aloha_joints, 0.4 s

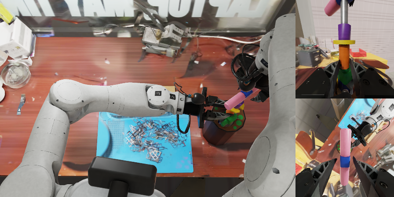R joints 74 -81 -98 -92 57 -51 58, 393 -286 400, 0 2 -100, 69 73 1, 51. L joints 16 -81 20 -73 -80 -26 -20, 395 -281 254, 2 -100 0, -100 -2 -1, 26. Camera 0 -62 1121, 41 7 -91, 17 -98 0
[0.282, -1.409, 0.354, -1.278, -1.394, -0.460, -0.346, 0.31, 1.297, -1.409, -1.709, -1.613, 1.002, -0.896, 1.009, 0.62]

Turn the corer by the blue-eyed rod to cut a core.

[0.282, -1.409, 0.354, -1.278, -1.394, -0.460, -0.346, 0.00, 1.295, -1.407, -1.706, -1.614, 0.998, -0.894, 1.004, 0.14]
